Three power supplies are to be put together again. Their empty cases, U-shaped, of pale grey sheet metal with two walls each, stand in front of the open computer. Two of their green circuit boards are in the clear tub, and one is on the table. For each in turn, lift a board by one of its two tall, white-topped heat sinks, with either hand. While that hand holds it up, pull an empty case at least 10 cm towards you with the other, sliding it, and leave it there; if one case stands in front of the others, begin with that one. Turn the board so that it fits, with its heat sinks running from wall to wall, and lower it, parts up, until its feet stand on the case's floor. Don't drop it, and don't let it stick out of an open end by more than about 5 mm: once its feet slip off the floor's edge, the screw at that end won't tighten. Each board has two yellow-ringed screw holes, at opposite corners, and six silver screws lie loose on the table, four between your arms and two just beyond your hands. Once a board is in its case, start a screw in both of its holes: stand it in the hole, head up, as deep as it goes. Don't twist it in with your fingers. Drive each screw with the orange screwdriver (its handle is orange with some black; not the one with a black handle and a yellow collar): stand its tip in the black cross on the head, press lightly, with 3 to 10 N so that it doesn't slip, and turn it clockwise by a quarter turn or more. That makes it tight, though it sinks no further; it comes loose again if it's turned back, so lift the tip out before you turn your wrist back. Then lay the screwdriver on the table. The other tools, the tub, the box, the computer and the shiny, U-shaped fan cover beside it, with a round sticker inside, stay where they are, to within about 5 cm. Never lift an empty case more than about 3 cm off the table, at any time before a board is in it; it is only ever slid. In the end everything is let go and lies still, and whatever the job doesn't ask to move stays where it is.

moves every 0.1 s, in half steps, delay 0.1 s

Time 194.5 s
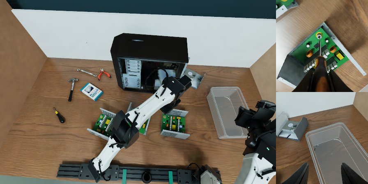C560 R618647313527546584594505467038 L537678326508599506577490563020

hold
hold
hold
hold
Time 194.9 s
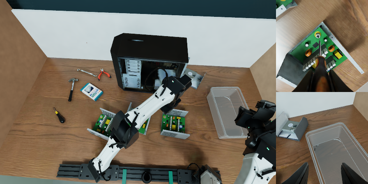C560 R618647313527546584594505467038 L538677326509599507577489563020

hold
L500504500
L500504500
L500504500
L500504500
L500504500
L500506500
L500506500
L498506500
L496514500
L494524500
L490530499
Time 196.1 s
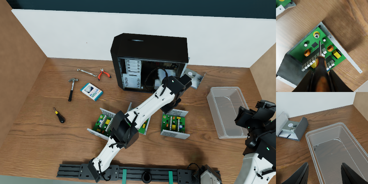C560 R618647313527546584594505467038 L538679327510599507577488563020

L486526495
L490514495
L494506494
L496498494
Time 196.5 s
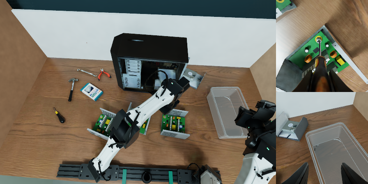C560 R618647313527546584594505467038 L537684327508599506577490563020

L494496492
L494496492
L494496492
L496496494
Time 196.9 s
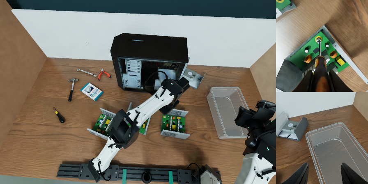C560 R618647313527546584594505467038 L537684327509599506577490563020

L496496494
L496496494
L498496496
hold
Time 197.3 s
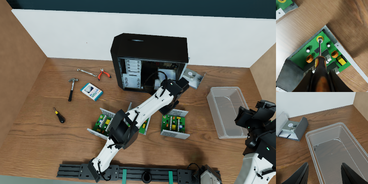C560 R618647313527546584594505467038 L537683326508599506577490563020

hold
hold
hold
L504506500
L506510500498500498490
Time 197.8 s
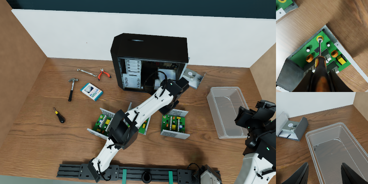C560 R618647313527546584594505467038 L537683327509599506577489563020

L506512498
L506514496
L504512496
L502508498
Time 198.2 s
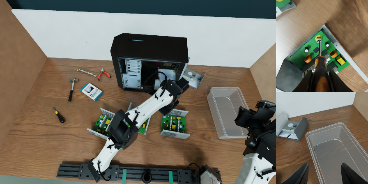C560 R618647313527546584594505467038 L537684327510599506577488563020

L502506496
L502506498
L502506498
L502504498
L502504498
L502504498
L502504498
L502504498
L502504498
L502504498
L502504500
L500504500
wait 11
L500506500
L498514498
L496518498
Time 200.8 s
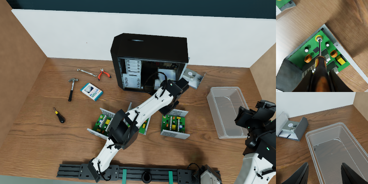C560 R618647313527546584594505467038 L538685327510599506576488563020

L492520494
L490522495500516502490
L490520493502532504490
L489520491502546506490
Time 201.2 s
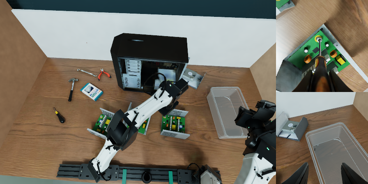C560 R618647313527546584594505467038 L537685326512599507579486560020

L489520491502554508490
L489520491505578510490
L489520491509600514490
L489520491511616513490
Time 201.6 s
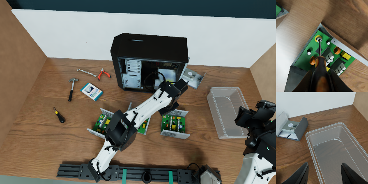C560 R618647313527546584594505467038 L537685326513599507594486532020

L489520491513626515490
L489520489513630515490
L489520489513632517490
L489520491509596514490
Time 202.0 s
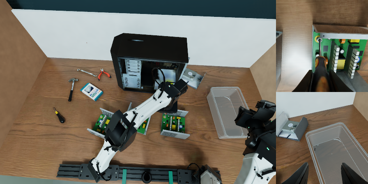C560 R618647313527546584594505467038 L537685326513599507596489474020

L488520493505560512490
L488520493501532510490
L488520493498518508490
L488520493498512508490
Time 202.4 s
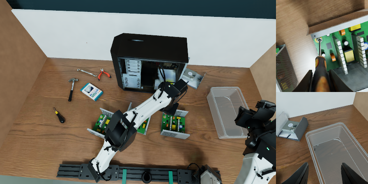C560 R618647313527546584594505467038 L537685326513599507588492452020

L488520493496508508490
L488520493496506508490
L488520493496506506490
L488520495498506506490
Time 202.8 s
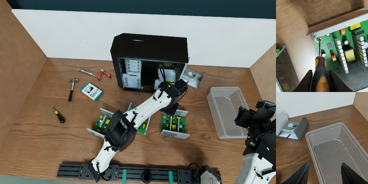C560 R618647313527546584594505467038 L537685326513599507587492451020

L488522493496506508490
L488522493496506508490
L488522493496506508490
L485522491498520508490
L481522489501536510490
L481522489507574514490
L483522487511604515490
L483522489513628519490
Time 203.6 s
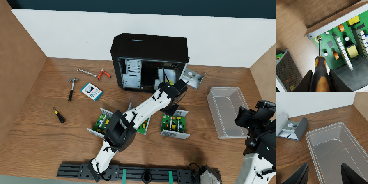C560 R618647313527546584594505467038 L537685325514599507571495430020

L481522489515638519490
L481522491515644521490
L481522489517646521490
L483522491517648521490
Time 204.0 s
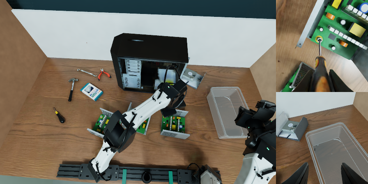C560 R618647313527546584594505467038 L537685325514599507514505401020

L481522491517648521490
L482522493517648521490
L482522493517648521490
L482522493517648521490
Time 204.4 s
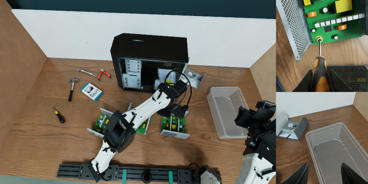C560 R618647313527546584594505467038 L537685325514599507447514417020

L482522495517648521490
L482522495511608517490
L482522495505568514490
L482520495501536510490
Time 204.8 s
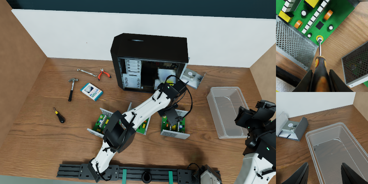C560 R618647313527546584594505467038 L536685325514599508410515459020

L484522495498520508490
L500500500500500500490
L500500500500500500490
hold
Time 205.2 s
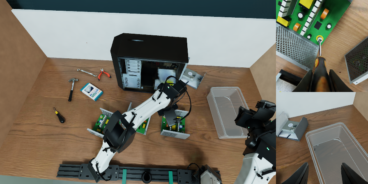C560 R618647313527546584594505467038 L536685325513599508408515464020

hold
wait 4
L504480504506518500490
L506462508510534497490
L509450510512530495490
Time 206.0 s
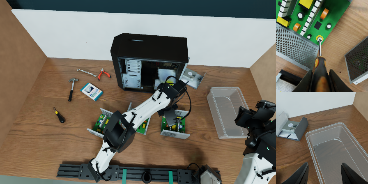C560 R618647313527546584594505467038 L536684325513599508406515469020

L506448508510518495490
L512450495500490494490
L521448487496466492490
L531444482489428489490
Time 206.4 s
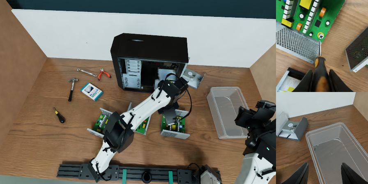C560 R618647313527546584594505467038 L536677324514599508406516470020

L537444476481398485490
L541444474477378481490
L542444473477366479490
L542450471475364477490
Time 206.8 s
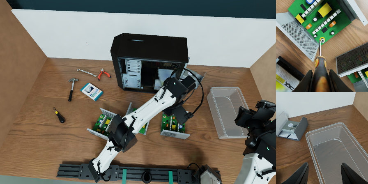C560 R618647313527546584594505467038 L541669319514599507434514426020

L544456469474362475490
L544462469470362474490
L542466469468362474490
L542470469466364472490
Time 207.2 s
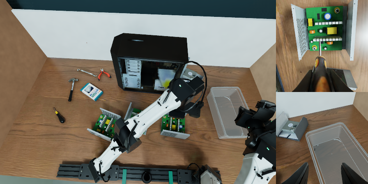C560 R618647313527546584594505467038 L547664314519598507494508400020

L544472469464364470490
L544480471462366474490
L536488468459366478490
L533492474457366481490
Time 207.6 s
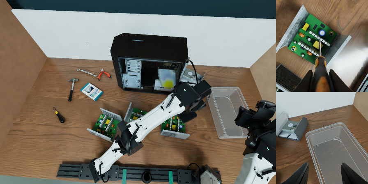C560 R618647313527546584594505467038 L554663309525597506556491418020

L531498480455364481490
L527502486453364485490
L521510489451364487490
L516516493451364491490
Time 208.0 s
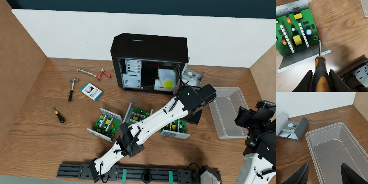C560 R618647313527546584594505467038 L558663306528596504593475472020

L514514495451364493490
L504520496452368499490
L500524498452370501490
L500518502462386500490
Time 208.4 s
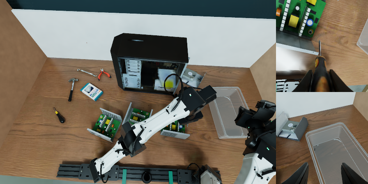C560 R618647313527546584594505467038 L559668306525597501589477539020

L500512502468400500490
L498536500480434505490
L496564498489462511490
L492560492497484512490
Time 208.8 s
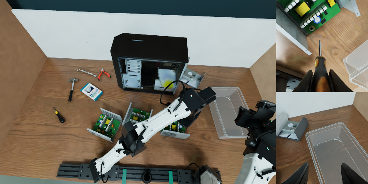C560 R618647313527546584594505467038 L559675306522598498568486572020

L495528488504496506490
L498494492508500500490
L496474496508500496490
L496462502508498494490
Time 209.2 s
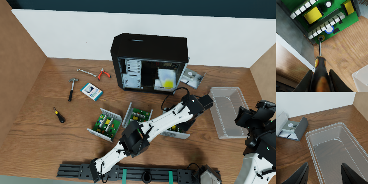C560 R618647313527546584594505467038 L559683304516599497568491573020

L496460504508498494490
L496460504508498494490
L496460504508498492490
L496462504508498494490
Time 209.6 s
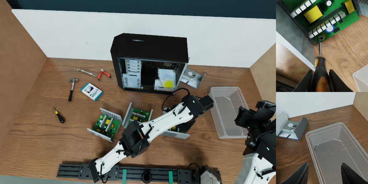C560 R618647313527546584594505467038 L559682304518598498568489573020

L496476502504498496490
L498496502
L500506502
L500508502
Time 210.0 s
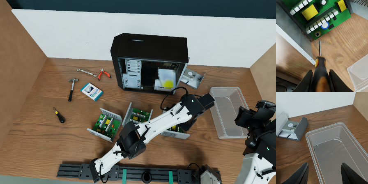C560 R618647313527546584594505467038 L559677304520598501567485573020

L500506502
L502506502
L502506502
L502506502
L504506502
L502506502
L502506502
L502506502
L502508502
L500508500
L500504500
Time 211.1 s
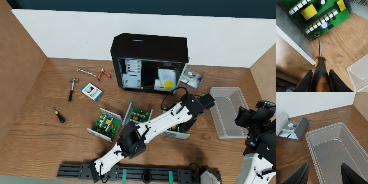C560 R618647313527546584594505467038 L559678304520598501567486573020

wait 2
L496508500
L492516500502500500490
L486522499
L478514497502500504490
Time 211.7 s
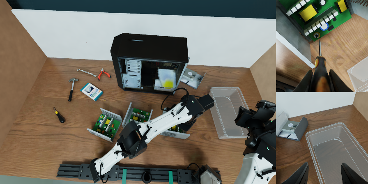C560 R618647313527546584594505467038 L559683304518598500567488573020

L484492497
L488482499506500498490
L490482499506500498490
L490482499
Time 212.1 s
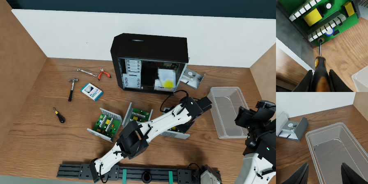C560 R618647313527546584594505467038 L558685304518598500567488573020

L490482499
L490482499
L490482499
L490482499
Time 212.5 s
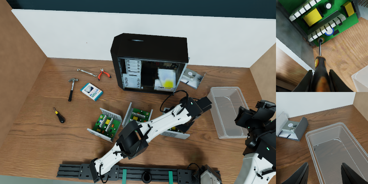C560 R618647313527546584594505467038 L558685304518598500567487573020

L492484498
L494484498
L500488498
L502494496
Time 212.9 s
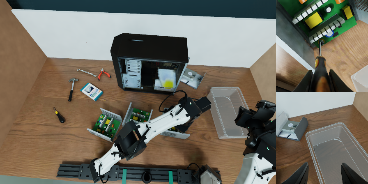C560 R618647313527546584594505467038 L556683305518598503567486573020

L502498496
L502500496
L502500496
L502500498
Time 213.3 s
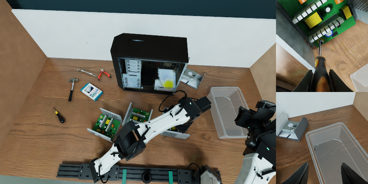C560 R618647313527546584594505467038 L556683305518598503567485573020

L502498498
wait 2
L504482502
L506464508502500496490
L522452505504502494490
L532460498504506496490
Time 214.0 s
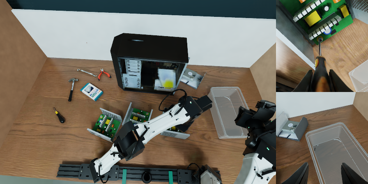C560 R618647313527546584594505467038 L557677305520598504567483573020

L524464499504504500490
L514478501504504504490
L504526506496500506490
L503566510492498506490
